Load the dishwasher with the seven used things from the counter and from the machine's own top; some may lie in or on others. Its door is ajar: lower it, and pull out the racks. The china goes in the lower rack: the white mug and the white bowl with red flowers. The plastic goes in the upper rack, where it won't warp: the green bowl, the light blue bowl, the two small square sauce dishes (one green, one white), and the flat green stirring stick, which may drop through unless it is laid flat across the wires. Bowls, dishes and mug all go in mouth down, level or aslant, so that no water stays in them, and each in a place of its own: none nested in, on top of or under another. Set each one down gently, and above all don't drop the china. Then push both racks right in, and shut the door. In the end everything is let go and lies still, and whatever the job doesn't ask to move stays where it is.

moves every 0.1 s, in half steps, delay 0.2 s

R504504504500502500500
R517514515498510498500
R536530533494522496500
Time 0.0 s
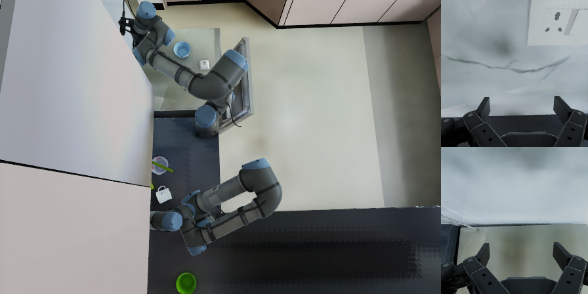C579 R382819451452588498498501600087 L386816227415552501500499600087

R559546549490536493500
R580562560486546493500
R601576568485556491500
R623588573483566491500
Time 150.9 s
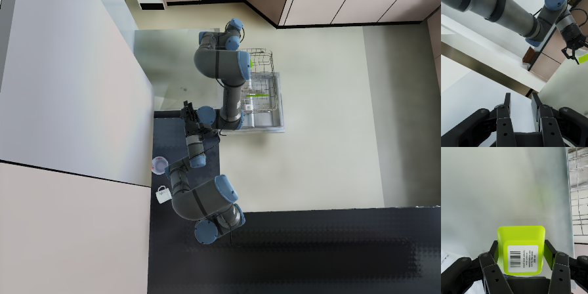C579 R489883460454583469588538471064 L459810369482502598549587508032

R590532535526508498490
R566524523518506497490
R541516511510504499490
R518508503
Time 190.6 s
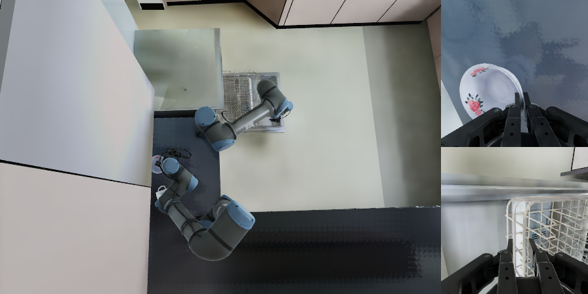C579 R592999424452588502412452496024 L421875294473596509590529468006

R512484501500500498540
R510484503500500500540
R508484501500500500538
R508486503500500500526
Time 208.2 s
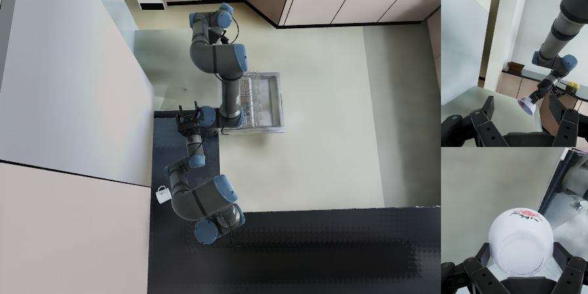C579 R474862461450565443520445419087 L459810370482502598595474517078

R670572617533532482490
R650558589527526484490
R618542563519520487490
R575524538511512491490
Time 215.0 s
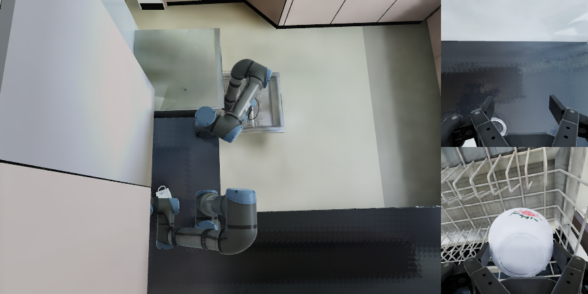C579 R523999431456589507486501401087 L395859268472587539511462592078

L507504492500498496500
L520518467499492488500
L543536439500482476500
L566550419503474466500
L582556418507470458500
L591554431511468459500
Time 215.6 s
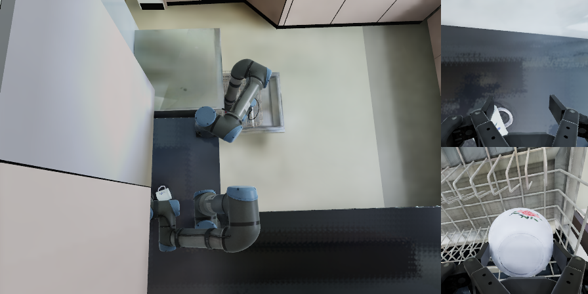C579 R523999431456589507486501401087 L400863261478590538501461592078

L588546450513470463500
L572534469512476471500
L547520485509484481500
L520508496505492490500
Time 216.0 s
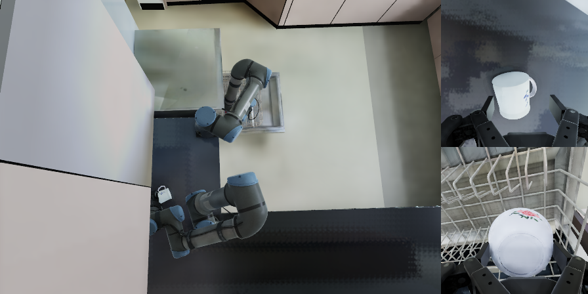C579 R523999431456589507486501401087 L416873250493591541473459587078

L506502500
hold
hold
hold
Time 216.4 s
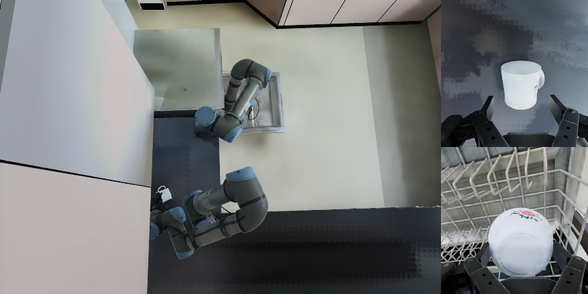C579 R523999431456589507486501401087 L420874249497590544466458584078

R500512502
R500524502
R500526502
R498526502
R498528502
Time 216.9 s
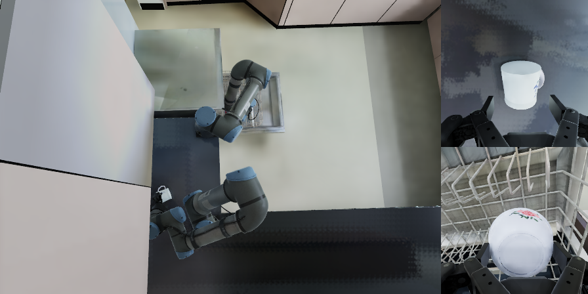C579 R523999431456590507487501401087 L420874249497590544466458584078

R498534502
R500524500
R500524500
R498526500
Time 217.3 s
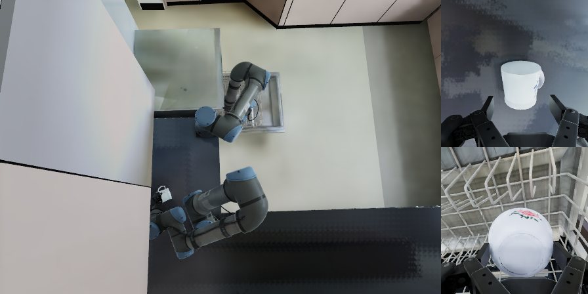C579 R523999431456590507487501401087 L420874249497590544466458584078

R498534498
R498524498
R500522498 L500510506
R500524500 L499520512
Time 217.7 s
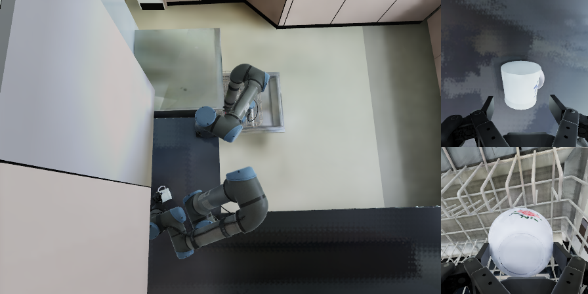C579 R523999431456590507487501401087 L420874249497590544466458584078

R500528500 L501528518
R500524500 L501528518
R500518500 L503530516
R500514498 L503528514
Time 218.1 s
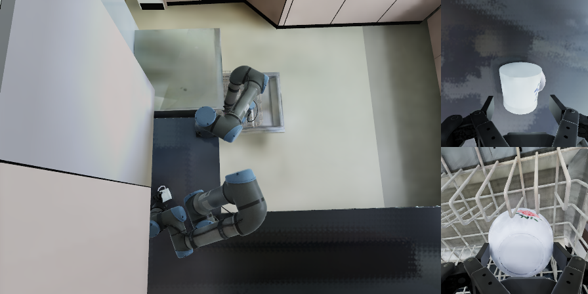C579 R523999431456590507487501401087 L420877250496590543466458584078

R498512498 L501528514
R498510498 L501528516
R500508500 L501524512
R500504500 L503522512
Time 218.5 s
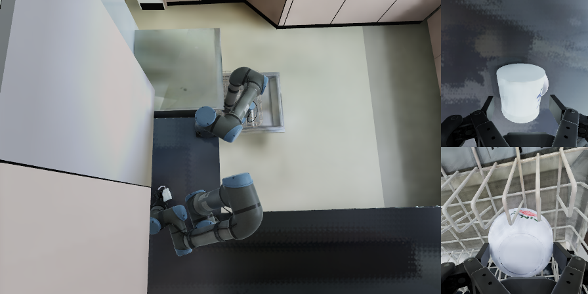C579 R523999431456590507487501401087 L419882253496590543466458584078

R500504500 L501524510
R496504500 L503524512
R492506499 L501518510
R490508501 L502510506
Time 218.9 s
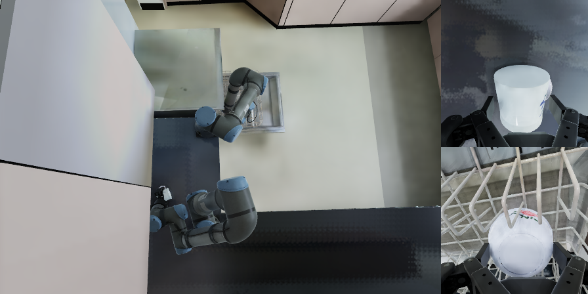C579 R523999431456590507487501401087 L419886255496590543466458584078

R490510501 L502506504
R490510503 L504502502
R490508501 L502502502
R494506502 L502502502502500500460
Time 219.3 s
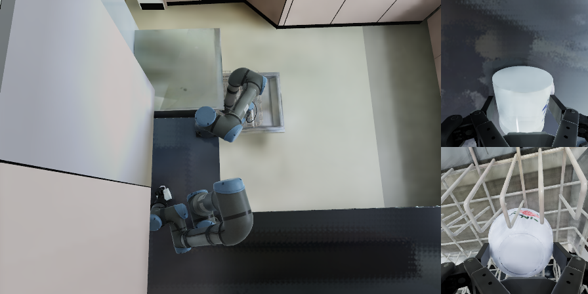C579 R521999431456590507486501401087 L419888256497590543466458584078

R496504500 L502502502502500500460
R498502500500500500514 L502500500500500500460
L502500500500500500460
L500500500500500500460
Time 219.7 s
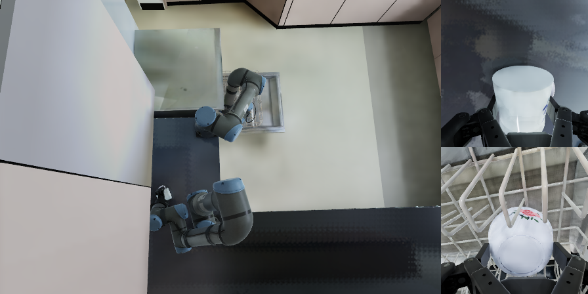C579 R520999432456589507486501401087 L419888256496590544466458584067

L500500500500500500460
L500498500
hold
R500490500 L500490498
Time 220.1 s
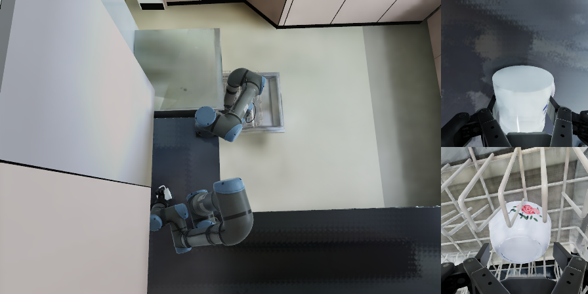C579 R520999432456589507486501401087 L420888256497590544466458584067

R500480500 L498484500
R500470500 L498474500
R502466502 L498472500
R502466502 L500470500
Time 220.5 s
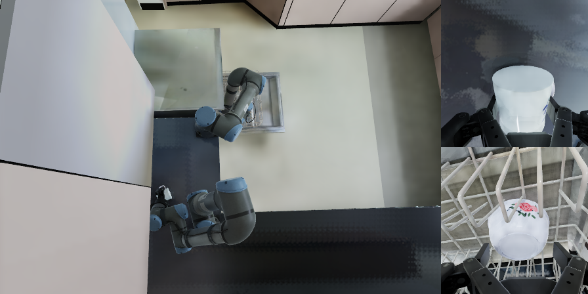C579 R520999431456589507487501401087 L420886256497590544466458584067

R502466504 L500470500
R504466504 L500470500
R502464502 L498470500
R502468502 L498472500
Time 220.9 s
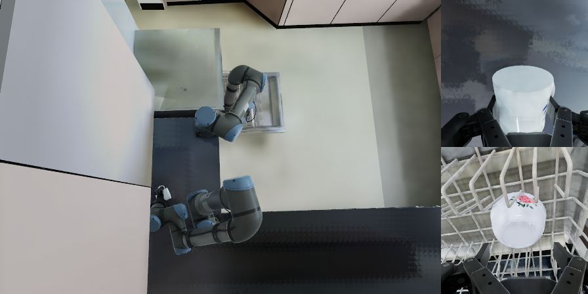C579 R520999431456589507487501401087 L420881256497590544466458584067

R502480502 L498482500
R504492504 L500492500
R502498502
hold
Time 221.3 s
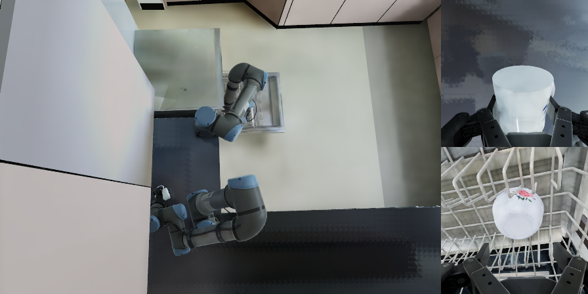C579 R520999431456589507487501401087 L419877256497590544466458584067

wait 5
L496498502500502502490
L483490509497512508490
L466478522495524518490
L447466540492538525490
L433458561491548533490
L421450588493558540490
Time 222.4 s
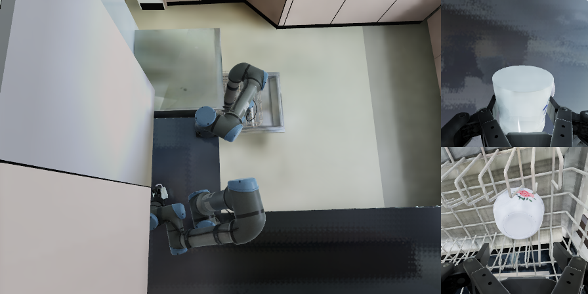C579 R520999432456589507487501401087 L416874258495591542477458588067

L419446618495566546490
L422442653496572550490
L438444688498574554490
L460444718502576554490
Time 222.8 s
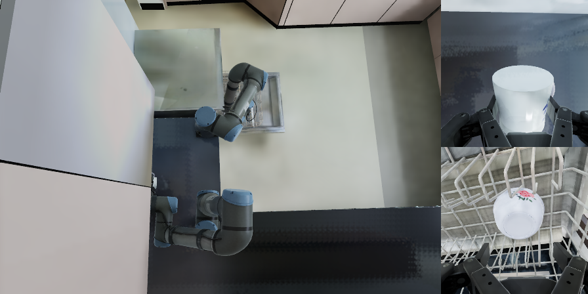C579 R520999432456589507487501401087 L402865276486590542522462590067

L488450742506576555490
L521454752510576553490
L557462755514572551490
L586466741517566547490
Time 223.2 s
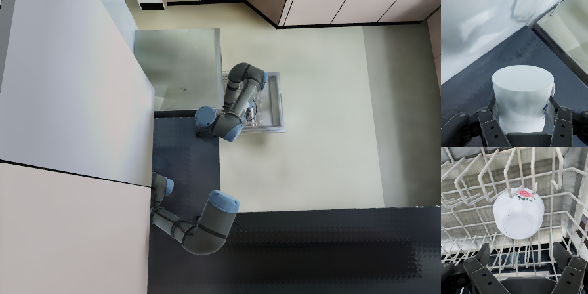C579 R520999432456589507487501401087 L395855316479583552571477566067

L608474721517558543490
L616480689517550537490
L611488653516542529490
L592492611512532521490
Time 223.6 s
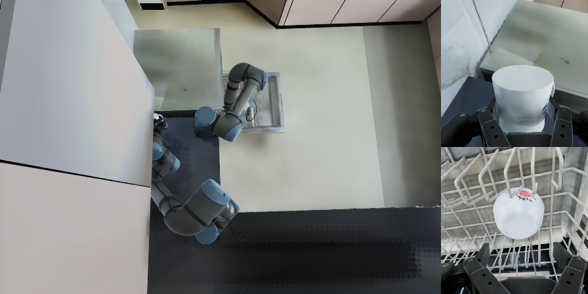C579 R520999432456589507487501401087 L411849359480570569595497530067

L559496567507518513490
L528498528504508506490
L506500506
hold
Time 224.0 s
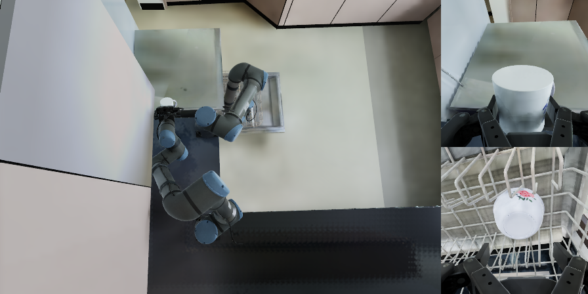C579 R520999432456589507487501401087 L426847378485563576599508512067

hold
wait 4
R503494508
R508476533502498502500
R515450565502496504500
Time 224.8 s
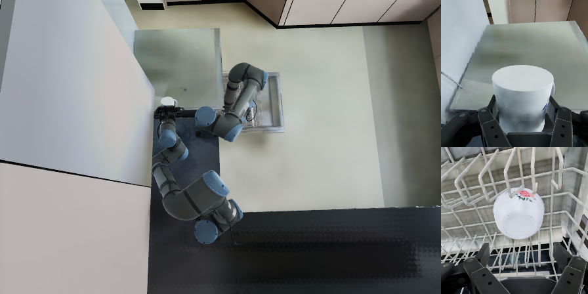C579 R520999432456589507487501401087 L427847378485562577599509512067

R521418598502492506500
R523386624501490508500
R521354642503488508500
R517326650505488510500
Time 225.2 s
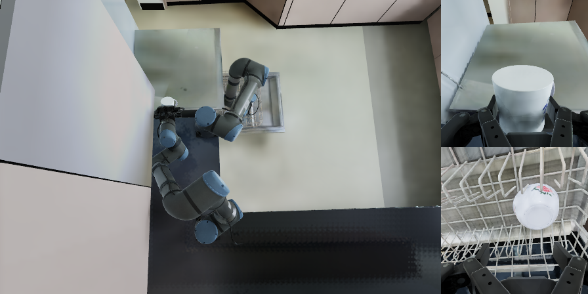C579 R523999444453588506489502401087 L426847378485562577599509512067

R509298649505486510500
R497274642503486512500
R486256629503486512500
R476246608503486512500
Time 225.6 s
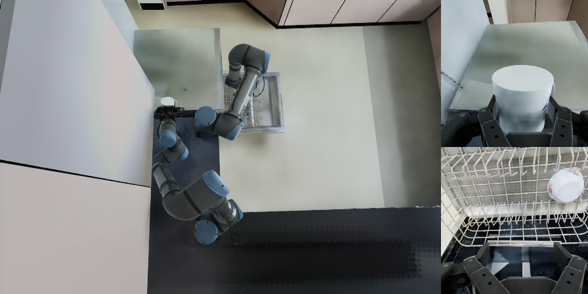C579 R526999468448585505496504400087 L426847378485562577599509512067

R466242586505486512500
R455244563505486510500
R451258540505488510500
R450278520503488510500
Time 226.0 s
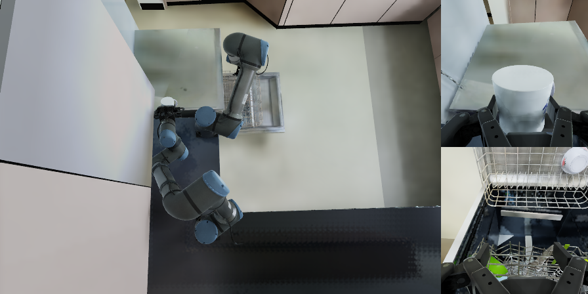C579 R521947490441581502506506400087 L426847378485562577599509512067

R454308505503490510500
R458342497501492508500
R467384491502494504500
R478430494
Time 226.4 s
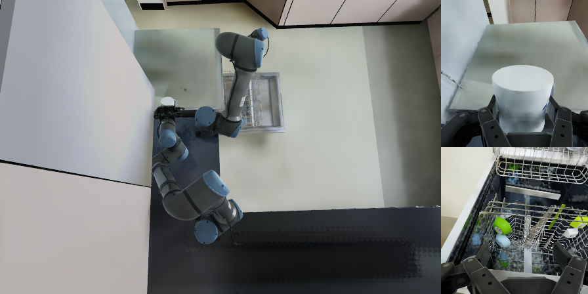C579 R513908494436577499512509401087 L426847378485562577599509512067

R488470495
R496494500
hold
hold
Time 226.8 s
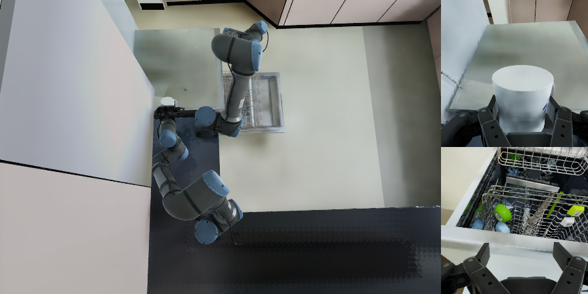C579 R510896493435576498514510402087 L426847378485562577599509512067

hold
R484492497500498502500
R441474488496488506500
R380448467491474507500
R324422443489460511500
R286400408485450513500
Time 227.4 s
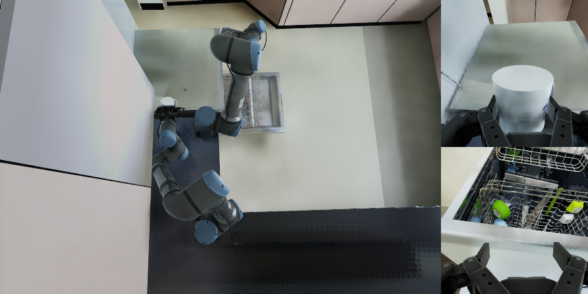C579 R503893491434575494518509402087 L426847378485562577599509512067

R267384368481442515500
R266372328477436514500
R355418379485458509500
R370416358485458509500
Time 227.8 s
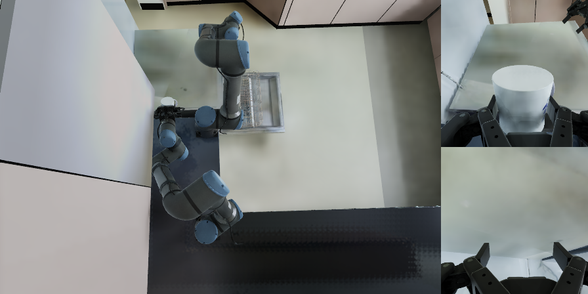C579 R465875473434567465548502412087 L426847378485562577599509512067

R375408320481452509500
R392418339483456507500
R422424340484458505500
R439422319480456502500
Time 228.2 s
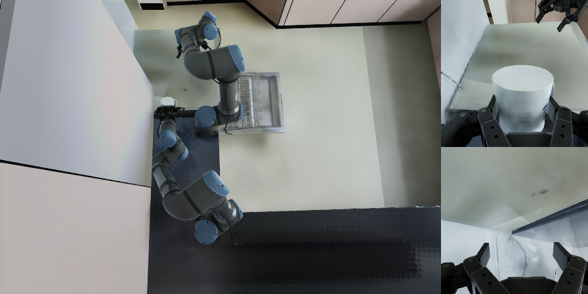C579 R439857443445558440572496431087 L426847378485562577599509512067

R438398261476442504500
R476414290478450502500
R499432327482458501500
R510452370486470499500
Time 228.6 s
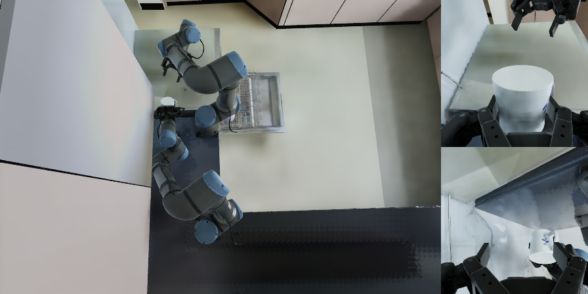C579 R428842409465548419589491456087 L426847378485562577599509512067

R510472423490482499500
R505488466496492500500
R501496492
hold
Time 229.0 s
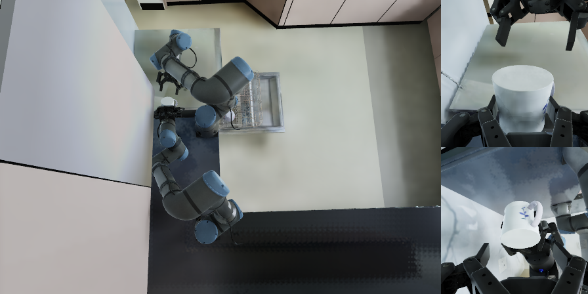C579 R429834387480541411596488473087 L426847378485562577599509512067

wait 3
R498506494
R499512488498500502500
R497516484
R497512486
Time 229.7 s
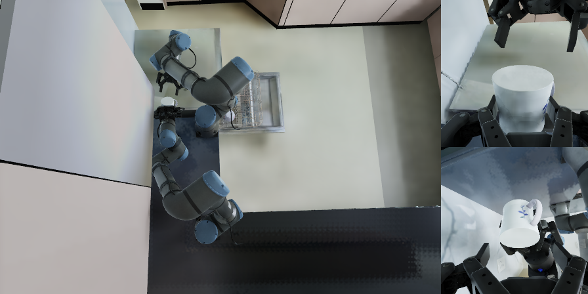C579 R429834386481541411596488474087 L426847378485562577599509512067

R495508488
R497506488
R497506488
R497506488
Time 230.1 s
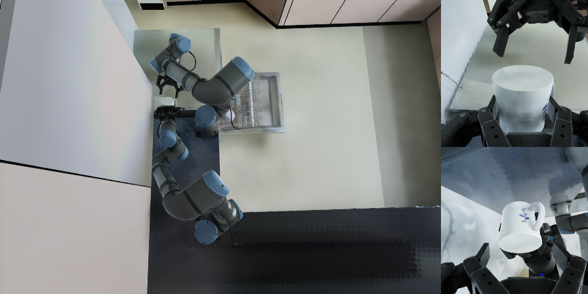C579 R428836384481540410596488474087 L426847378485562577599509512067

R497506488
R499504490
R499504492
R498504494
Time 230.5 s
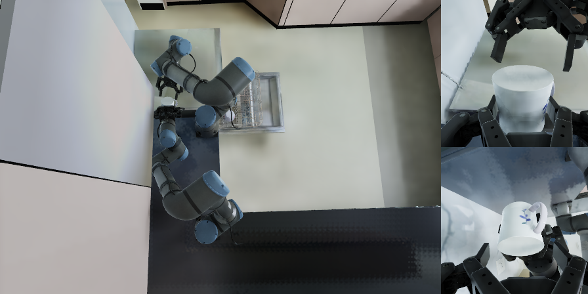C579 R428837382481540410596488474087 L426847378485562577599509512067

R499504492
R498504494
R498502494
R498502496
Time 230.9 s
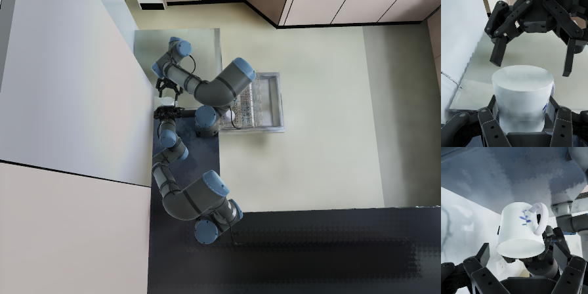C579 R427838380481540410596488474087 L426847378485562577599509512067

R498502494
R498504494
R498504494
R498502496
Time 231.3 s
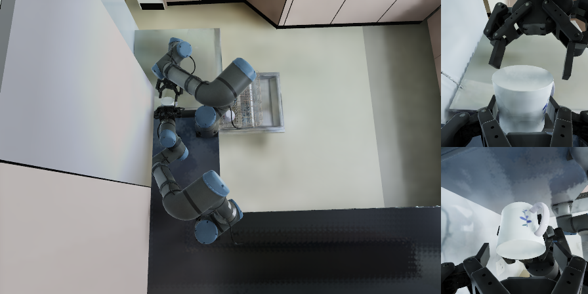C579 R427838379481540410596488474087 L426847378485562577599509512067

R498502496
R498502496
R498502494
R498502496
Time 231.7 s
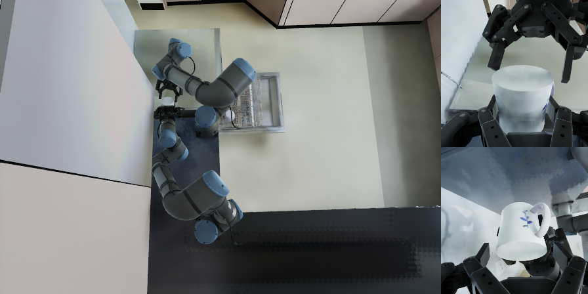C579 R427839378481540410596488474087 L426847378485562577599509512067

hold
hold
R500502498500502500460
R500502498500502500460
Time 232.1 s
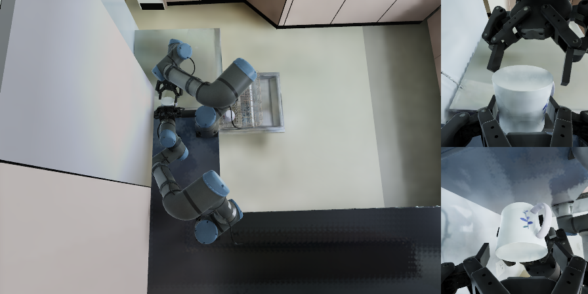C579 R427839378481540410596488474087 L426847378485562577599509512067

R500500498500502500460
R500500500500500500460
R500500500500500500460
R500500500500500500460
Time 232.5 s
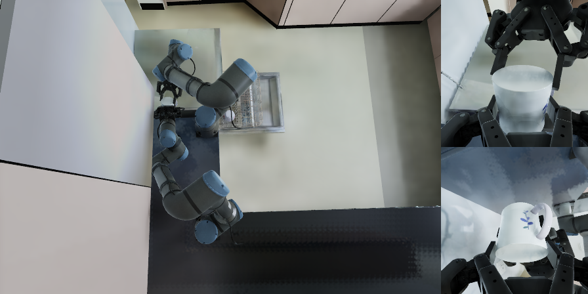C579 R427839378480540411596488474071 L426847378485562577599509512067

hold
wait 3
L500500500500500500520
L500500498500500500520
L500500498500500500520
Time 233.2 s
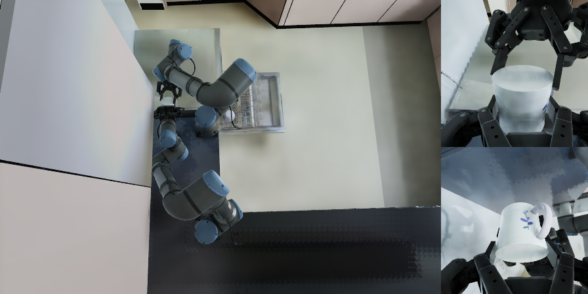C579 R427839378480540410596488474071 L426847378485562577599509512067

L500500498500500500516
L500496498
L500496496
L503490488
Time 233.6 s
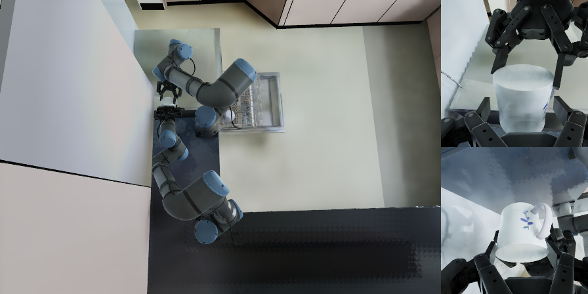C579 R427839378480540410596488474071 L426848378485562577599509512087

L505486480
L505486482
L503486480
L503484480
